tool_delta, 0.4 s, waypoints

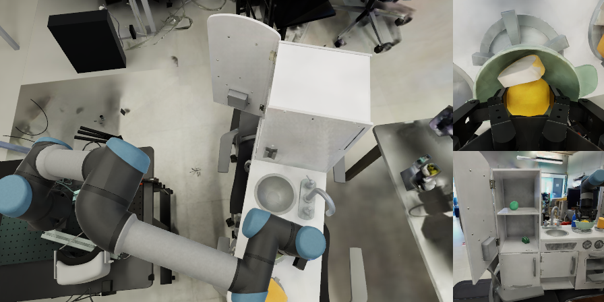R 136 981 114, -23 96 13, -48 0 -87, 52. Camera 1133, 0 91 41, 100 0 0

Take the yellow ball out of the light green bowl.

R499500499500501500456
